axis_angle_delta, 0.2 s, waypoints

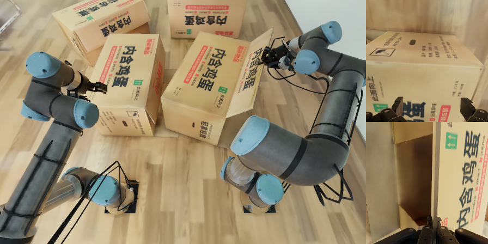R 547 -370 407, 43 43 -79, 31 76 58, 6. L 377 401 412, 46 -1 -89, 1 100 -1, 87. Camera -182 -3 1037, 53 2 -85, 0 -100 -2

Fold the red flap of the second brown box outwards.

right position: 0.1 0.1 2.2; rotation: -0.92 0.38 0.00 2.7; gripper: 0.0
left gripper: 8.8
